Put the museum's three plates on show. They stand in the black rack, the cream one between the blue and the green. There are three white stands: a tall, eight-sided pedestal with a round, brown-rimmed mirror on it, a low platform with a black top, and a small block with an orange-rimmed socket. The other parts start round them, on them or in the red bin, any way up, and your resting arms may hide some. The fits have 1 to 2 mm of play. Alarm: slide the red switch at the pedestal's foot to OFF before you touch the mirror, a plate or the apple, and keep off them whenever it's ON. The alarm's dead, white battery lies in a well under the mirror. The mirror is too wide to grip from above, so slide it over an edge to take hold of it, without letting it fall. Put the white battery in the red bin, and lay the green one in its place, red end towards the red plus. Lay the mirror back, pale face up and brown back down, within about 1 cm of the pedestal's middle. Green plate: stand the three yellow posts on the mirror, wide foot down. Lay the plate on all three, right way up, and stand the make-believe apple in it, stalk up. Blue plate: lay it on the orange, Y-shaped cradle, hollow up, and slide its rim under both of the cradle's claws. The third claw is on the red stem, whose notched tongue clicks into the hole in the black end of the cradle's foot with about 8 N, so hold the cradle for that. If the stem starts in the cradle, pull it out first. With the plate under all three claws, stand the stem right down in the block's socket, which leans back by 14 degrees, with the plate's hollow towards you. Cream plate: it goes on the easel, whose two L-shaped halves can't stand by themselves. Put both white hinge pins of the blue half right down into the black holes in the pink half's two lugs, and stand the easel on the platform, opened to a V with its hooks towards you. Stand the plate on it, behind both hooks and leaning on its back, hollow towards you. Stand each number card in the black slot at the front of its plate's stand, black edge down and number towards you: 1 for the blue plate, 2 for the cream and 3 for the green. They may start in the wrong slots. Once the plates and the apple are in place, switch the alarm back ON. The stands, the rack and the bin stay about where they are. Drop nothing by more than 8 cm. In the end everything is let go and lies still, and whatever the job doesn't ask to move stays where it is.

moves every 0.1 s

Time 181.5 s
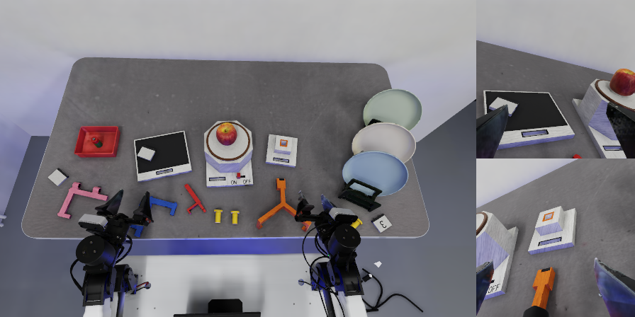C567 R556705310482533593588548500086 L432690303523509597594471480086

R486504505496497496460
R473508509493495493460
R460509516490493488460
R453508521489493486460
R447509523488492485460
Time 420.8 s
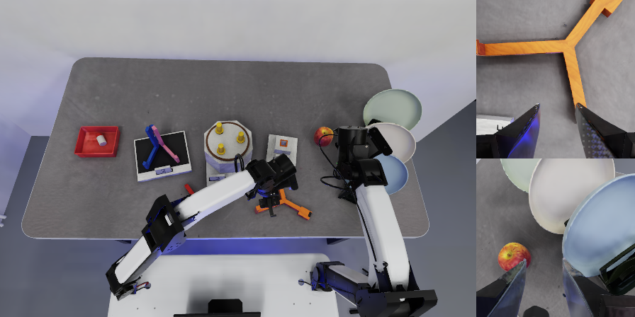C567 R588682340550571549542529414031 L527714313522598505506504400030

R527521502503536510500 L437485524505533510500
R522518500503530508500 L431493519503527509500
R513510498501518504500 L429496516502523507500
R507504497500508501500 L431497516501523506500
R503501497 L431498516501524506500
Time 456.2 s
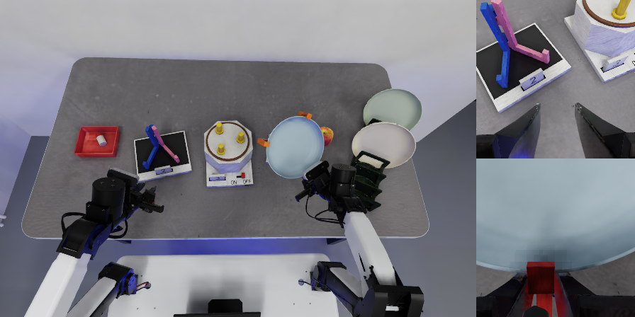C567 R558718329475571566587487547014 L443684306526571565593500463030

R489468549522523510490 L500496499
R489469549522523510490 L499497499
R490470549523523510490 L499497499
R491473551523523510490 L500497500
R491475552523524510490
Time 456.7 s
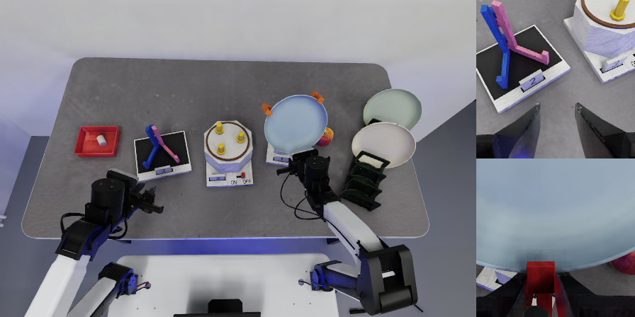C567 R550714350494551586599490513014 L443684306526570566593500462030

R491476554523524510490
R491475556524524511490
R492486540520518510490
R495495523515512507490
R500493511510507504490
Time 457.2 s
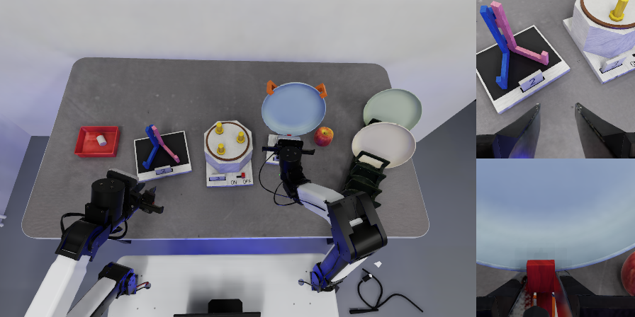C567 R545714368514533593599500485014 L443684306527570566593500462030

R501488507508504503490
R500488505506502502490
R500487505505501502490
R500487505505501501490
R500488504505501501490
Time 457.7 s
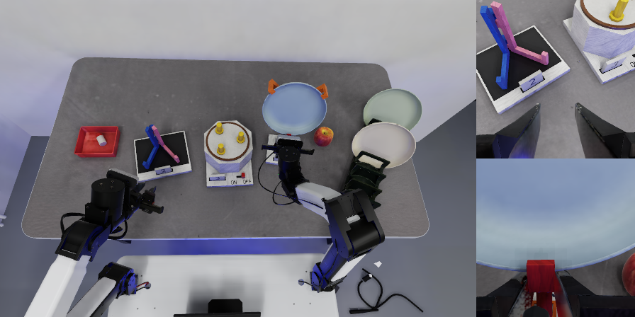C567 R545713369515531594599502484014 L443684306527570566593500462030

R500489504504501501490
R500493502
R500497501
hold
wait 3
R500502500501500500490
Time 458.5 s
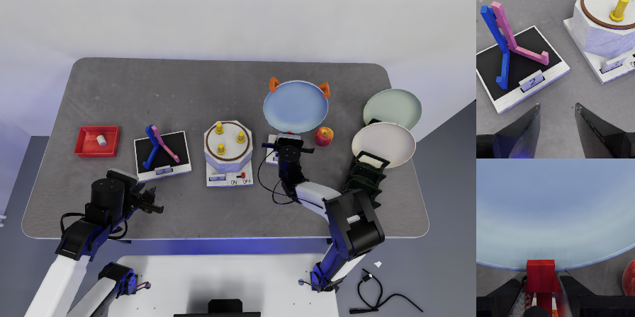C567 R545711370516528595598503483014 L443684306527570566593500462030

R500504499503500500490
R499507498
R499511497
R500511497
R500512497
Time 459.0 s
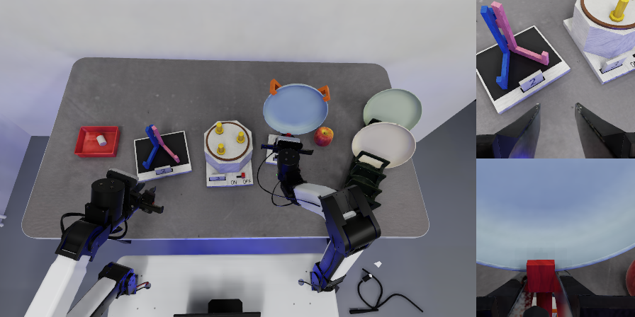C567 R544713370515525596598505483014 L443684306527570566593500462030

R500517497
R500521496
R500524495
R499523495
R499517496
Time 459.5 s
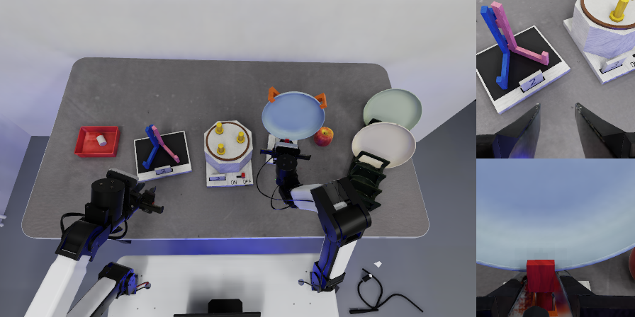C567 R544721369516525595598504482014 L443684306527570566593500462030

R499508498
R499503499
R500505498
R500505498
R499504498
R499504499
